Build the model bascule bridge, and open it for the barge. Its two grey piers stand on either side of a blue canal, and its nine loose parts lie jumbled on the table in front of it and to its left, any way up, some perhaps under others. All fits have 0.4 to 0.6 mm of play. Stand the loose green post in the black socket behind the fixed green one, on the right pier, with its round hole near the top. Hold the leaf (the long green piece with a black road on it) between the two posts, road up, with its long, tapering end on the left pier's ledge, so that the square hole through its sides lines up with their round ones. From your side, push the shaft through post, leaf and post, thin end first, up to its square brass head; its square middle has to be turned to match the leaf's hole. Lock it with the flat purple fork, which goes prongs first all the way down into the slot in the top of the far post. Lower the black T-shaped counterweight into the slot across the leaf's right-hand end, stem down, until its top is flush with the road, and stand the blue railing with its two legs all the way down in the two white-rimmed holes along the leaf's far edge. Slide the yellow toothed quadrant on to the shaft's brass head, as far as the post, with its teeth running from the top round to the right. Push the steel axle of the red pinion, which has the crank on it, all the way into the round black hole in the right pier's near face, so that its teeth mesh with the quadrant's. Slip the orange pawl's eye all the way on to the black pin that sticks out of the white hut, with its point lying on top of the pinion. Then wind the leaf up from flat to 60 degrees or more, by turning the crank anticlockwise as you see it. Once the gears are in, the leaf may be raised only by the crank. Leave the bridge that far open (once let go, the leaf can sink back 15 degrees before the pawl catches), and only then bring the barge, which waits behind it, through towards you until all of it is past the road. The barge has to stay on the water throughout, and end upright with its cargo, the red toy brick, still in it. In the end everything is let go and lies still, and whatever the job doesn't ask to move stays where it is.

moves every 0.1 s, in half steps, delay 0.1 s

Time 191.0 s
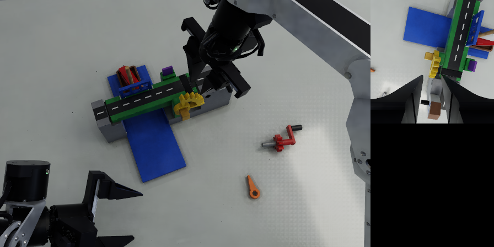C565 R508620325476597492439491579030 L478637268578560515520452585082

R532512487514466493500
R532512487514466493500
R532512487516464493500
R532512487516464493500
R534512485514466491500
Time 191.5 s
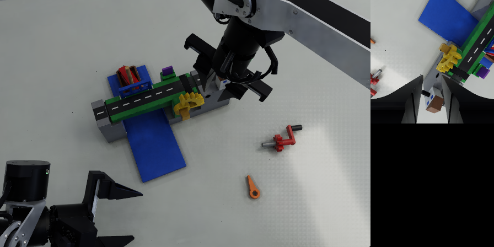C565 R516623323482598500416485553030 L478637268578560515520452585082

R534512485514466491500
R532512485514466493500
R532512487514466493500
R532512487514466493500
R532512487514464493500
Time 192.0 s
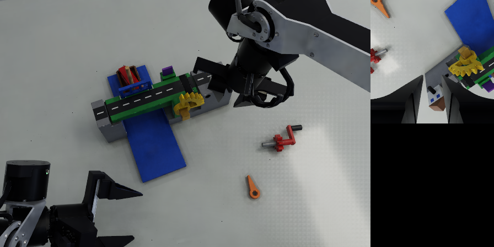C565 R523626320488599508403486521030 L478637268578560515520452585082

R534514485516464493500
R534514485516466493500
R532512485514466493500
R532512485514466493500
R532512487516466493500
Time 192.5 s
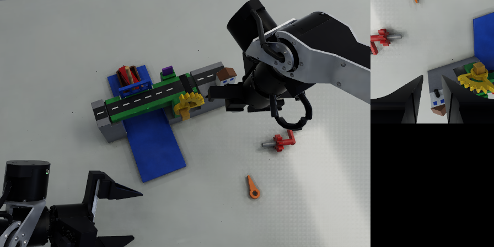C565 R530629318489598518401492487030 L478637268578560515520452585082

R534514485514466493500
R534514485514466493500
R534514487516466493500
R532512487516466493500
R532512485514466493500
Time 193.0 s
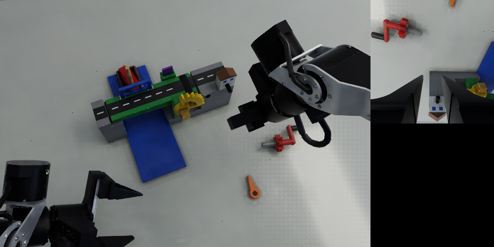C565 R537632315487595528411502455030 L478637268578560515520452585082

R532512485514466493500
R532514485516466493500
R532514485515468495500
R530514484513466495500
R530514484513466495500
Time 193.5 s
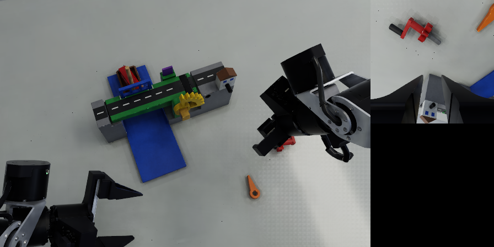C565 R544635312483592537431516430030 L478637268578560515520452585082

R530514486513466495500
R532514485513468495500
R532514485515466495500
R530514484515466495500
R530514486513468495500
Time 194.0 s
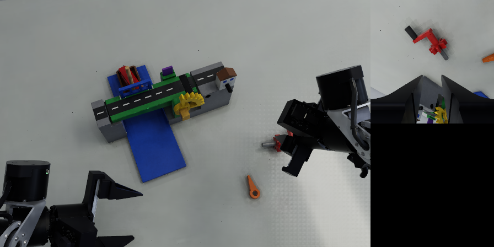C565 R551637310475587542458530414030 L478637268578560515520452585082

R530512486513468495500
R532512487515466495500
R532514487515466495500
R532516487513468495500
R530514486513468495500
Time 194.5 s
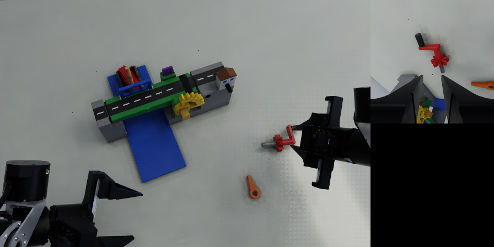C565 R558640307466583544490544411030 L478637268578560515520452585082

R530514486513468495500
R520508492507484497500
R506514499502494498500
R495518503502494500500
R493522503500494500500
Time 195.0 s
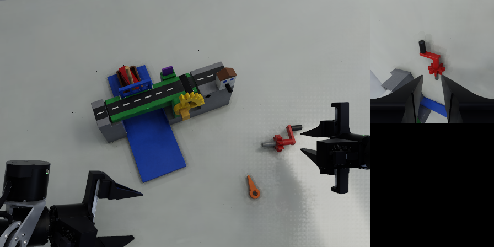C565 R562642306462580546505551414030 L478637268578560515520452585082

R492522500498494500500
R494520501498494500500
R494520501500494500500
R492520500500494500500
R492516498
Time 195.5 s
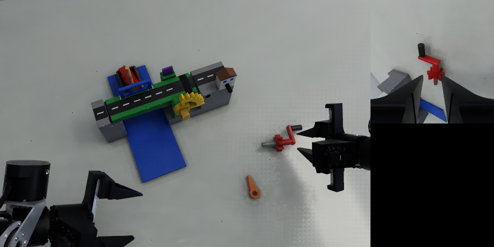C565 R562646308461580546508553415030 L478637268578560515520452585082

R495510497
R495506497
R495504497
R495504495
R497504495
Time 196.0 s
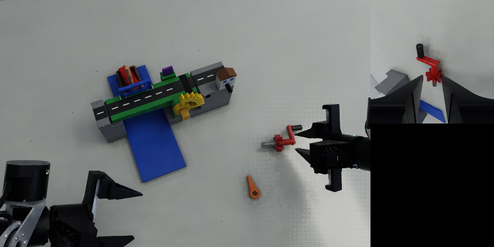C565 R561647308461580545509552415030 L478637268578560515520452585082

R497502497
hold
hold
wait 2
R495512505
R490520510
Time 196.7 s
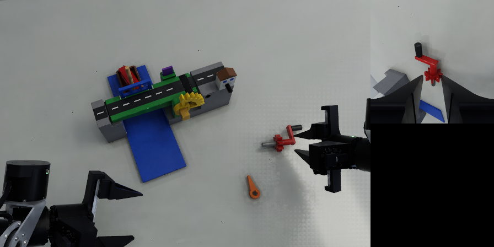C565 R560647308460580545509552415030 L478637268578560515520452585082

R490524510
R492522506
R497516503
R497514503
R497514505
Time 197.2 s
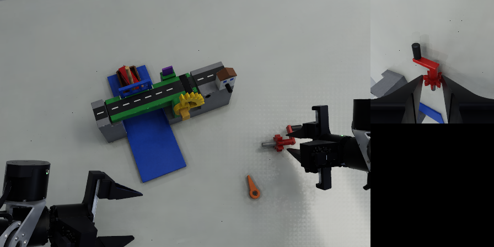C565 R558651310459580544510552415030 L478637268578560515520452585082

R496514507
R497514505
R497512505
R499506504498500500470
R502504500498500500470
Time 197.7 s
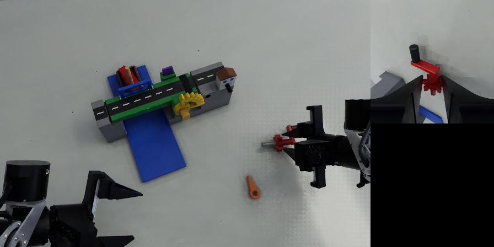C565 R557654311459580544510551415016 L478637268578560515520452585082

R502500500500502500484
R504502499500502500487
R504500501500502498487
R503500503500502498487
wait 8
R500468500
R498436500498500502490
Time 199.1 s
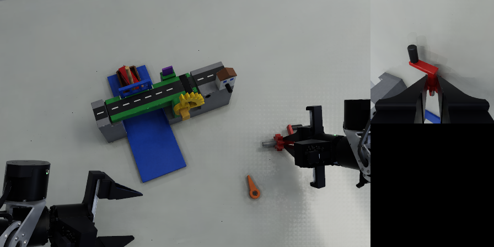C565 R557654310461582542509549414014 L478637268578560515520452585082

R487432505494506509490
R478444514493510515490
R470468504483512521490
R467480501476514523490
R465486500476514523490
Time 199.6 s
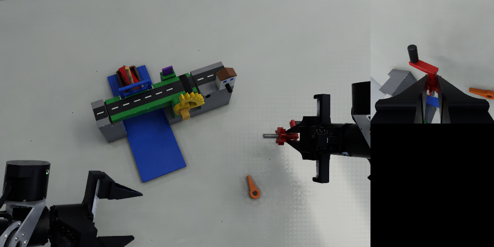C565 R553643310455581536491536407014 L478637268578560515520452585082

R465488500474516523490
R466490498474516523490
R465488500474514523490
R466488498474514523490
R465486500474514523490
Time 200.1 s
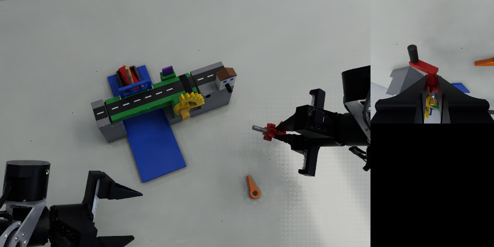C565 R546641310445579527472513405014 L478637268578560515520452585082

R466486498474514523490
R466488498474516523490
R466488498474516523490
R466488498474514523490
R466488498474514523490
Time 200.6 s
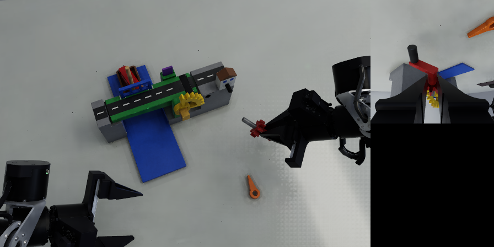C565 R539638310434573519457485411014 L478637268578560515520452585082

R466488498476514523490
R465488500476514523490
R467490501476516523490
R467494501476516523490
R466498498476514523490
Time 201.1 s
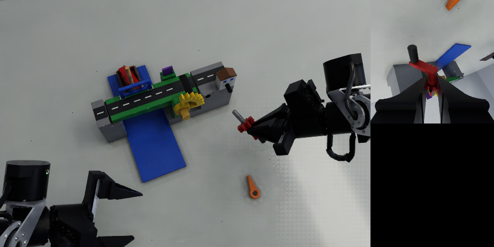C565 R532635311424563516449458425014 L478637268578560515520452585082

R466506494474514523490
R466512494474514523490
R467518492476514523490
R467522492474514523490
R469524493474514523490
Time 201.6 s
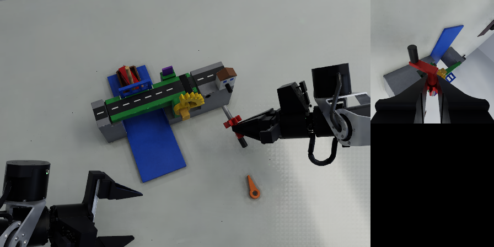C565 R524637312416551517449433446014 L478637268578560515520452585082

R471524493477512521490
R479516491487504513490
R486510499495500505490
R488502509
R487500511
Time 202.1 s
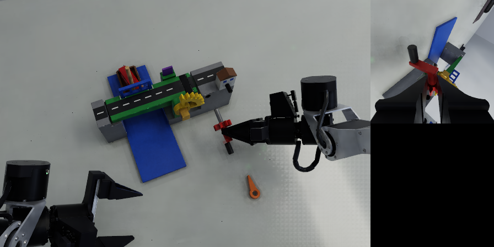C565 R520641312412545517452423458014 L478637268578560515520452585082

R489498514499498504490
R489498514
R489498514
R489498514
R492498508
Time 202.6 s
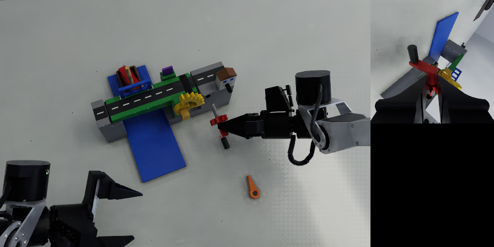C565 R519641316412544517453422459014 L478637268578560515520452585082

R493498503
R496498499
R496498499
R496498499
R496498499
R496498499
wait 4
R499496504
R498492510500502498490
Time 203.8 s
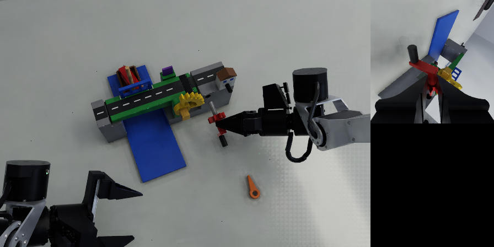C565 R518641317412544517454422458014 L478637268578560515520452585082

R497494514
R495498513
R497502514
R500506510
R499508506500502498490
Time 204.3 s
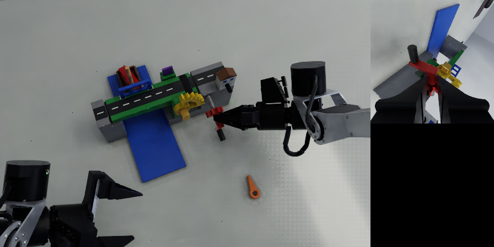C565 R517640319412543517454422457014 L478637268578560515520452585082

R497508503
R503508505
R511510507
R505500505487502495490
R500492502474502490490
